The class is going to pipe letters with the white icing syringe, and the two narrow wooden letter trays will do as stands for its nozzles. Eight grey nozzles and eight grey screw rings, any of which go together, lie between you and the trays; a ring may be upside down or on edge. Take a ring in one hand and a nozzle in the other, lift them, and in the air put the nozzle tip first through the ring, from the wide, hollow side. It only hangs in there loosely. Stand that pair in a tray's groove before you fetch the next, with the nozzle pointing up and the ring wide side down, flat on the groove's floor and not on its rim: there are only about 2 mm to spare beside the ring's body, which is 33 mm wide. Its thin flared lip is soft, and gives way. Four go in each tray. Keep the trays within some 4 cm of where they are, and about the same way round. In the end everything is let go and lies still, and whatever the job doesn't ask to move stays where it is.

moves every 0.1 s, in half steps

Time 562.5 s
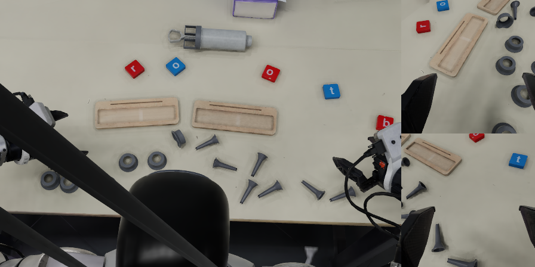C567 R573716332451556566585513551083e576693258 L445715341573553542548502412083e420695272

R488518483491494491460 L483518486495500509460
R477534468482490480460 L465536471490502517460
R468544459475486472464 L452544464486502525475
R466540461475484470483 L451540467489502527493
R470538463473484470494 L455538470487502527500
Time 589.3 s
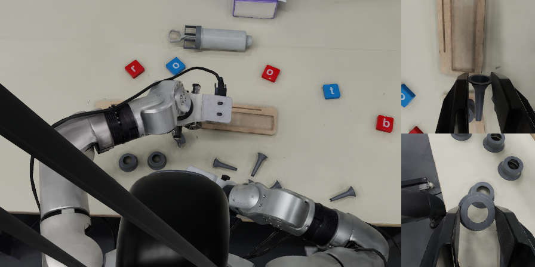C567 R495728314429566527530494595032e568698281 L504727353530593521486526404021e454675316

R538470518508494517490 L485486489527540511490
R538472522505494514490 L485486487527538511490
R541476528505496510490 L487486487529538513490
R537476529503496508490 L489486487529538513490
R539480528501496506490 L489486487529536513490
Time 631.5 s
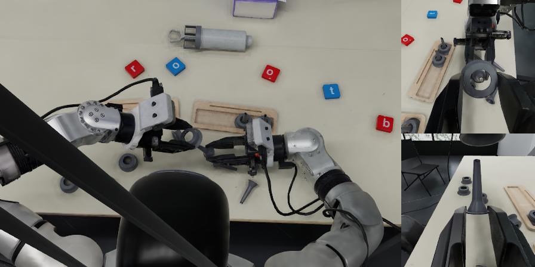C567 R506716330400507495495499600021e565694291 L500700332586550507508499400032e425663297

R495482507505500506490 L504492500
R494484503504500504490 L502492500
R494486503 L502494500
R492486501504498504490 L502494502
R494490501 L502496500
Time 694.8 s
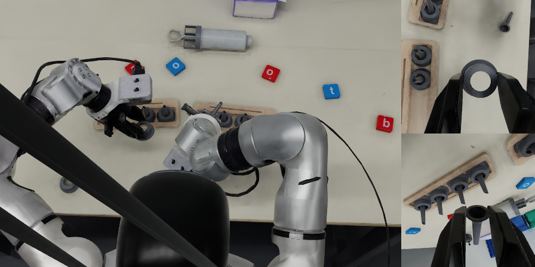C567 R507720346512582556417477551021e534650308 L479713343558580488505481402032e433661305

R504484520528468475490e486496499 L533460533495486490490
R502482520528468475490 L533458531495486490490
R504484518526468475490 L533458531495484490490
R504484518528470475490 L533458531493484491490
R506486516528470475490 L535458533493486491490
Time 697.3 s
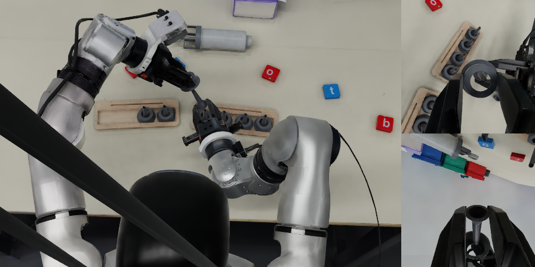C567 R505713353476531592411531467021e539658310 L499698359573568496532460414031e454661315

R508504503 L504492500
R508502503 L504492502
R506502503 L504492502
R504502502 L502492502
L502494500
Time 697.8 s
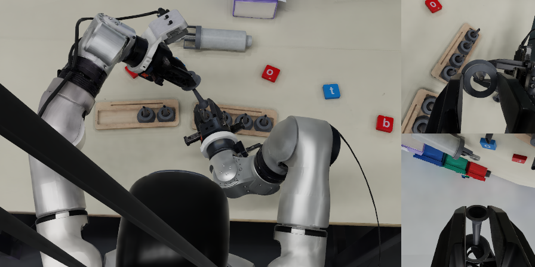C567 R506713354477530592411532467021e539658310 L499697359573568496532460414031e455661315

hold
hold
hold
R498494504
R497490510
R489474515
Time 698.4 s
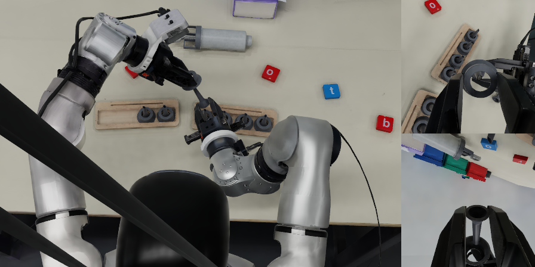C567 R506713354477531592411533467021e539657310 L499697359573568496532460414031e455660315

R481458516e521476490
R475450514e527474487
R471452511
R470468503
R484482500
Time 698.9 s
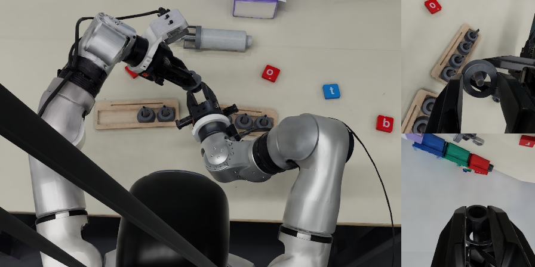C567 R503705357478531593411533468021e542652308 L499697359573568496532461414031e455660315

R492494499
R492492499
R492492501
R492492501
R494494501
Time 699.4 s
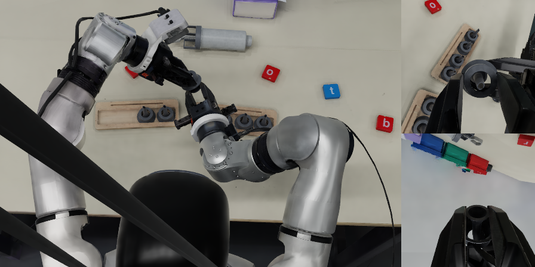C567 R502704357477531592411532467021e542652308 L499697359573568496532460414031e455660315

R496496500
hold
hold
hold
L500500500500500500514
L500500500500500500509
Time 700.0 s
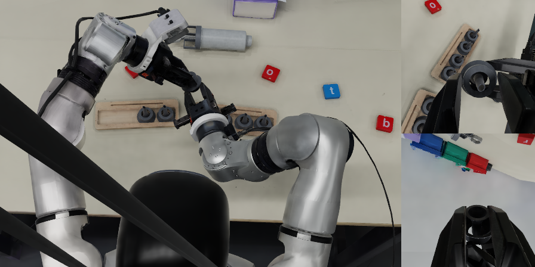C567 R502704357477531592411532467021e542652308 L499697359573568496532461414038e455660315

L500500500500500500505
hold
hold
hold
L492488503
L485474508
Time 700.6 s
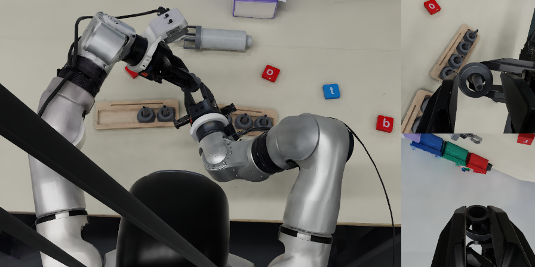C567 R502704357477531592411532467021e542652308 L499695359574567496531460414040e455660315

L485480508
L489496507
L496504502
L496504502
L498504500
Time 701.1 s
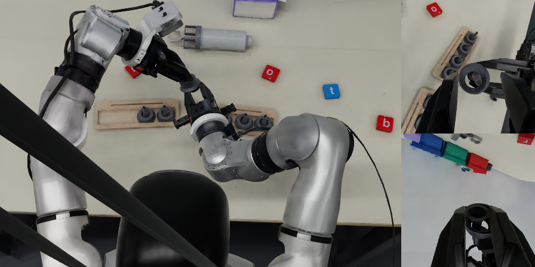C567 R502704357477531592411532467021e542652308 L498693360574567496532460414040e456659315

L500504500
L498504502
hold
hold
hold
hold
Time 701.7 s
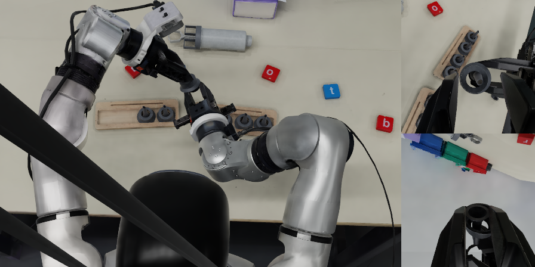C567 R502704357477531592411532467021e542652308 L498693360574568496532460414040e456659315

L500502500500500498460
L500502500500500498460
L500500500500500498476
L500498500500500500495
hold
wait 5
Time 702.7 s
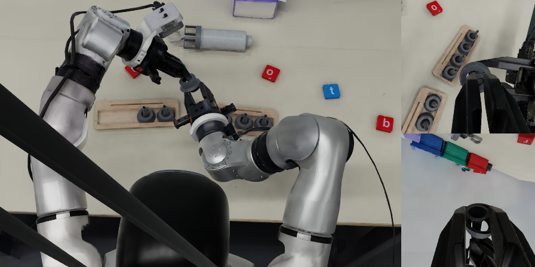C567 R502704357477531592411532467021e542652308 L498694360574567496532460414006e456659315

R502500500500500500530
R502502500500500500530
R502502500500500500520
hold
hold
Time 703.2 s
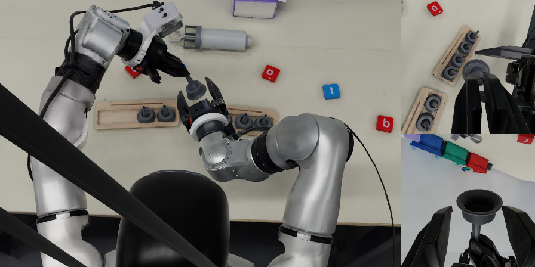C567 R502704357477531592411532467049e542652308 L497693360574567496532460414006e456659315

hold
hold
R507498471 L482506500502502504496
R513494445 L462514502505504508496
R508508435489494495500 L440524504511508513496
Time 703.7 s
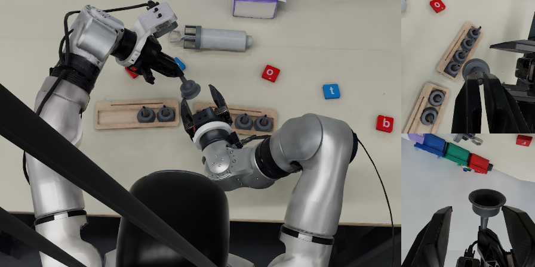C567 R503703352478531592411532468049e543651307 L493694360572569497532463413006e453659315

R501522446481488492500e535500489 L428536505514512519496
R502530456477488488500e537502490 L428538503514514521496
R494534458475484486500 L432544503514514521496
R488538455475482486500 L432550505514512521496
R494542460475486486500 L432554505514512521496
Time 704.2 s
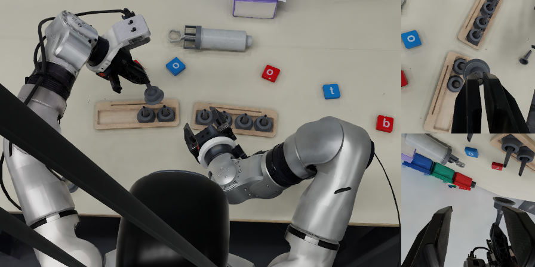C567 R504710343473548584417533455049e548650306 L478702361561579499529477407006e446661313

R497530472483492492500e514510499 L458536504509508513496
R499530474481492490500e516510498 L464542503511510513496
R495528472479490490500 L464552503513510515496
R493530469479486490500 L460560504514510517496
R495524474483490492500 L470544503509508513496
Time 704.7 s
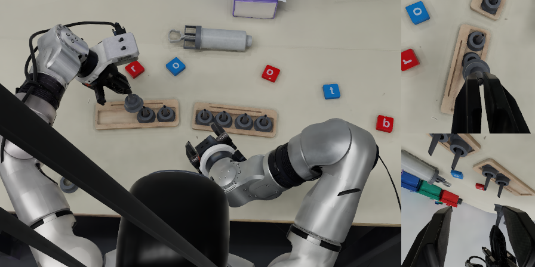C567 R504716338472561574423532445049e550651305 L469712362552586502524488404006e442664312

R496520476485492493500 L480538504509506511496
R498520480485494493500 L486536503509506511496
R498518480485492493500 L490536501507506509496
R496516484487494493500e506504499 L492530501507504507496
R499514486489494495500e506508499 L494524501505504506496
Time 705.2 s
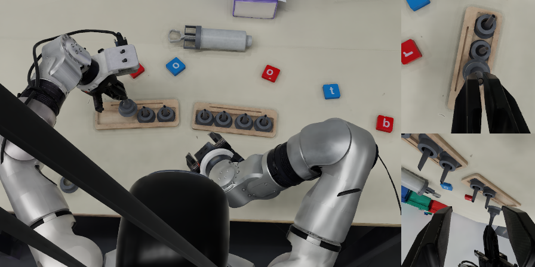C567 R504720334472569567427530439049e549651305 L467719363546589505521495402006e441667311

R497510488492496497500 L498522500505504506496
R497508490494496497500 L494520501505502506496
R495508490494496497500 L496520500504502504496
R495508490494496497500 L496522498502504504496
R495504492494496499500 L494514501
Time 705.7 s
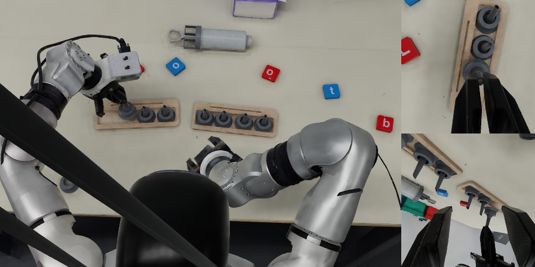C567 R505722332472572563429529436049e550651305 L467723363543590506519498402006e441668311

R495500494 L496508500
R496498496 L498504500
R496498498 L500504500
R496498498 L498504500
R496498498 L500504500
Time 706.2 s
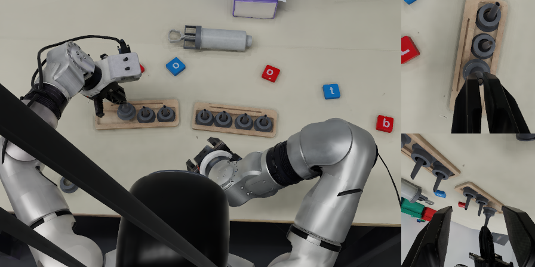C567 R504722332472573562430528435049e550651305 L466723363542591506519498402006e441668312

hold
hold
hold
L500514500
L500524498
L502526498
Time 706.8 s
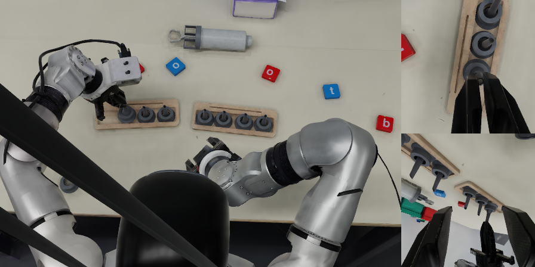C567 R504722332472573562430528435049e549651305 L466726362542591506519498402006e441669312

L502520500
L502514502
L500508496
L501504490
L502504484
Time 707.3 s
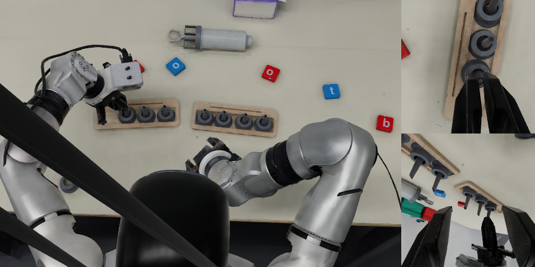C567 R504722332472573562430528435049e549651305 L467729361542591507518499402006e440671311

L501506488
L500508496
L500506498
hold
hold
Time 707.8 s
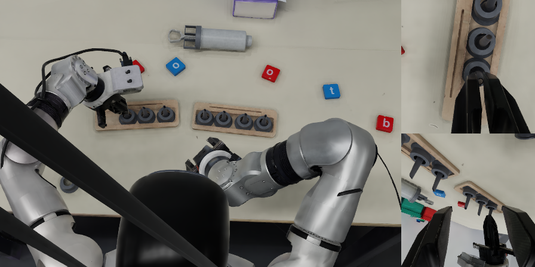C567 R504722332472573562430528435049e549651305 L466730361542591507519499402006e439671311

hold
R501512490489496495484 L500496500500500500539
R500524478479490490484 L500492500500500500539
R501532474472488485491 L493478493500500500528
R504532476472488485500 L487464485500500500509
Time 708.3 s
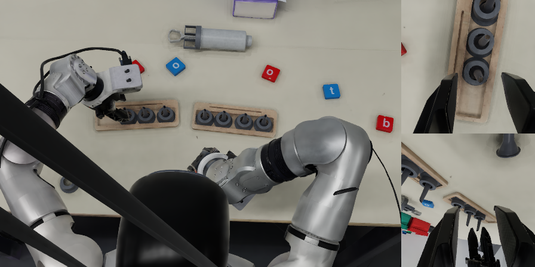C567 R503725329472580553435525428034e547650305 L466729360542591507518499402042e439670311

R506528479472488485500 L472474463500510500500
R506524481475490486500 L464492443498522498500
R505518487481494488500 L469500445498524498500
R505516489483494490500 L468510441498526498500
R503514492483494490500 L464514437500526498500
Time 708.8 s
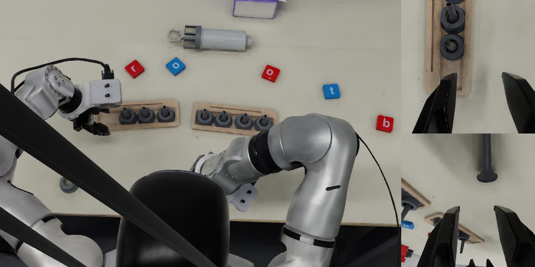C567 R504730324477591535444517419034e543648306 L459725351543590503508499400043e430666304

R505512493481494490500 L455518430500526500500
R504508498487496493500 L475512452500520500500
R504506500487496493500 L475512452500520498500
R504508496485494491500 L467514445498520498500
R504508498485494491500 L456516438500522498500
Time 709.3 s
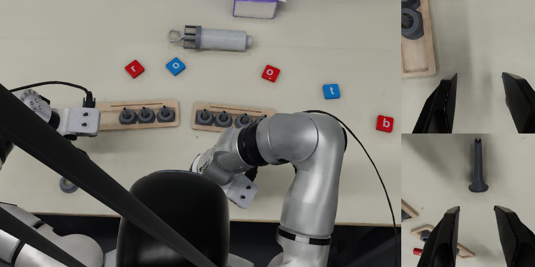C567 R504732322482596521450509414034e539648307 L449729338544590496493499400043e423665295

R504504500489498493500 L473512452500518498500
R504502502489498495500 L478510460500516500500
R504502502491498495500 L478508462498514500500
R504502504491498495500 L474510462498512500500
R505500506493498495500 L479508468498510498500
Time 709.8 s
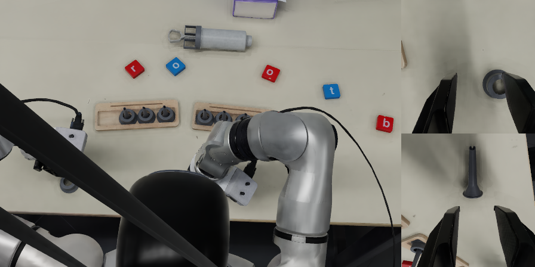C567 R504733320485598513453504412034e536648307 L444730331544590492482500402043e421665291

R505500508 L482508476498508500500
R505500508498500496500e502506502 L484506479
R505500506 L484506479498504500500
R503500506498500498500 L484506479
R503500506498500498500 L486508479498504500500
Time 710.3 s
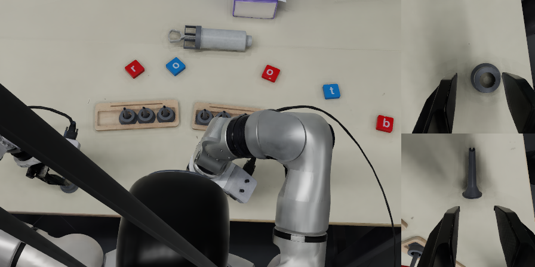C567 R504733320487599509455502411034e535648307 L442731327544589490477500403043e420665289

R503502506496500498500 L486506481
R504502502 L488506485
R504502502 L491504491
R504502502 L495504492
R504502502 L493504495
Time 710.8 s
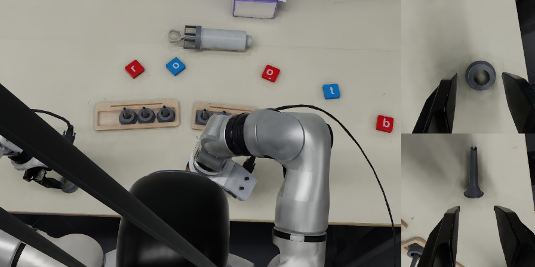C567 R504733321487599507455501411034e535649308 L441731326544589489475500403043e420665288

L495504492
L495504492
L497502494
L498502496
hold
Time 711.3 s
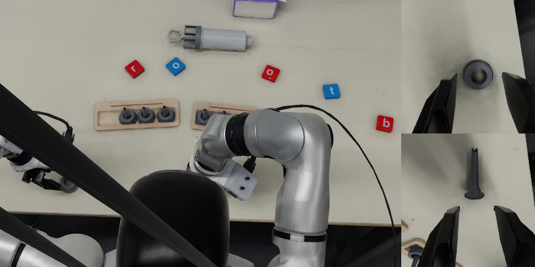C567 R505733321487599507455501411034e535649308 L440732325544589489476499403043e420665288

hold
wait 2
R498512500 L500512500
R498520502 L500520502
R498524502 L500524502
R498520504 L500520504
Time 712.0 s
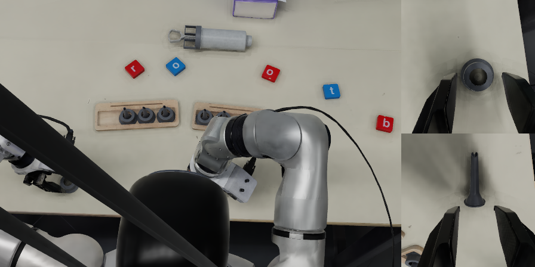C567 R505736321487599506454500411034e535651309 L440734325543589488477499403043e420666289

R496518502 L500518502
R496516504504498500500 L500516502
R496516502 L502516502
R498516502 L502516502500502500500
R498510502 L502512502
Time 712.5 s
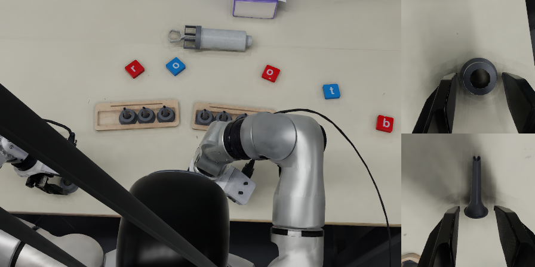C567 R505740321487599507455501411034e534654310 L439738325543589488476499403043e420668291

R498504502 L500506502
hold
hold
hold
hold
hold
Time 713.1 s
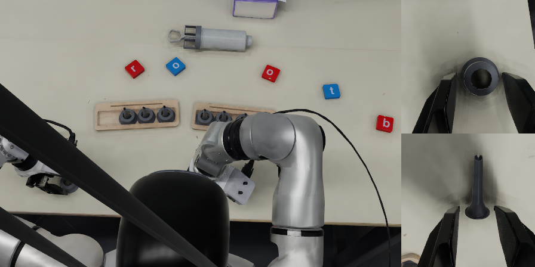C567 R505740321487599508455501411034e534655310 L439739325543589488476499403043e420669291

hold
hold
R500500500500500500476 L502500500500502500477
R500500500500500500476 L500500500500502500477
R500500500500500500487 L500500500500500500488
R500500498500500500490 L500500500500500500490
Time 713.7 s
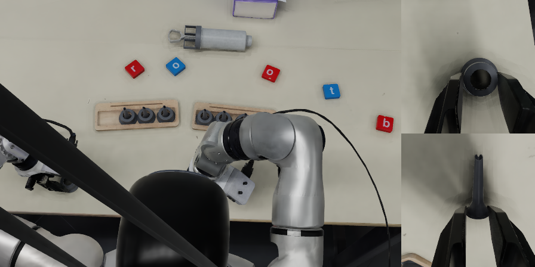C567 R504740321487599508455502411021e534654310 L440739325543589488475499403032e421669291

R500500498500500500490 L500500500500500500490
R500500498500500500490 L500500500500500500490
R498474500496504500490 L500486500
R498448504494508503490 L500474500
R493448509485520510490 L506466501
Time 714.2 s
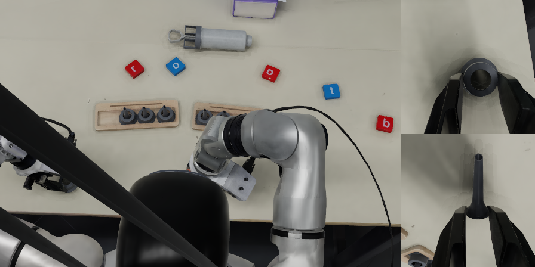C567 R505736322487599507453500412021e534652309 L439737325543590488475499403032e420668290

R487466509477530514490 L514466503
R483478516473536517490 L520468504502498496490
R484480520474538519490 L525468506503496494490
R484482522474538519490 L529468507505496491490
R486484521473540517490 L535466509507496489490
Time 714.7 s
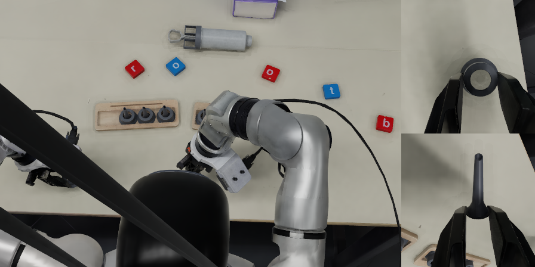C567 R502731325475597492433477429021e535653309 L443730325545589490476501403032e419664287

R488484521475540516490 L539470508507496489490
R488484521473540517490 L541470508509496489490
R486484521473538517490 L543470510509496489490
R488482523475538516490 L545468510507496489490
R488482521475540516490 L545468510507496489490
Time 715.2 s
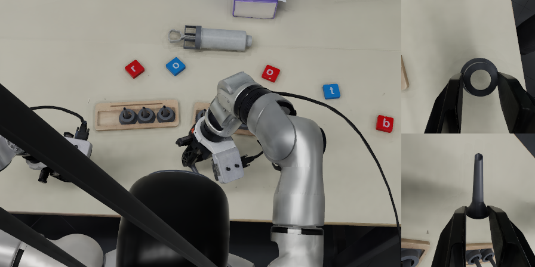C567 R499729328461591483420458457021e534658311 L451725326550586494478507403032e419662285

R488482519476540518490 L545468510507496489490
R486482521474538519490 L545468510507496489490
R486480521474538519490 L545468510509496489490
R488480523475540516490 L543468508509496489490
R490478523475540516490 L543468508507498489490
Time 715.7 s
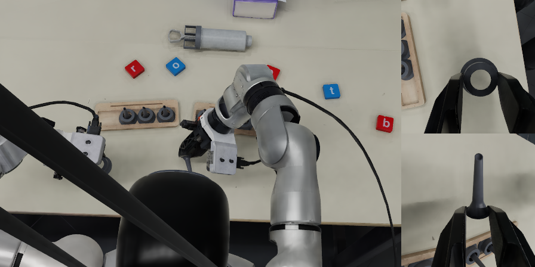C567 R496727331446581478418443491021e534667312 L459719327555583500481513403032e419660283

R488480521475538516490 L545468508507498489490
R488478521476536518490e516562496 L545468508507496491490
R488474521476534518490 L545468506507496489490
R480466520474534523490 L543468508507496489490
R480464518472534523490 L543468508507498489490
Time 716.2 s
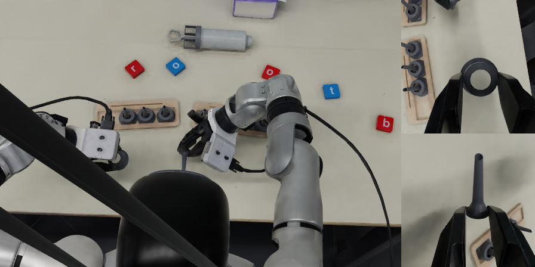C567 R495727332435572478424439522021e538678311 L467714328560580504484517403032e419659283

R483468516470534523490 L545468508507498491490
R487472509470534521490 L547468506507498489490
R487476507470534519490 L547468506507498489490
R488482503468534517490 L545468506507498489490
R486484501468534517490 L545468506507498489490
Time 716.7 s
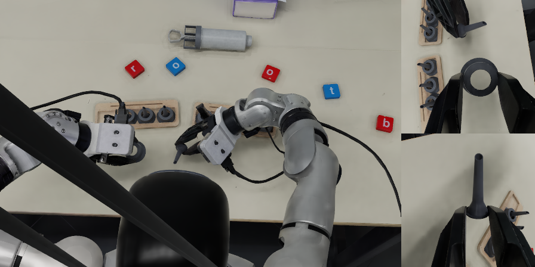C567 R493723333420557481444440557021e546678309 L476708329565575510488524404032e420658284

R490482505470534517490 L545470504507498489490
R490482505470534517490e533494489 L543470504507498491490
R491482507470534517490e533498489 L541476504507498491490
R486480505470532519490 L537480506507500491490
R486482503481520514490 L524486504505500493490
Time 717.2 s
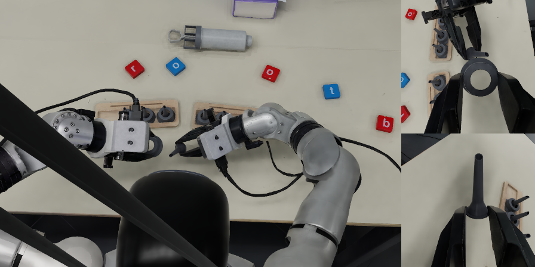C567 R493722333412547488464452580021e552677307 L483704330568572514491528405032e420658286

R491484507483520514490 L522486504505500493490
R493486509483520512490 L522486504505500493490
R495486509481522514490 L523486506505500493490
R495486507487518511490 L518488502503500494490
R495488507485518512490 L516494502503500494490
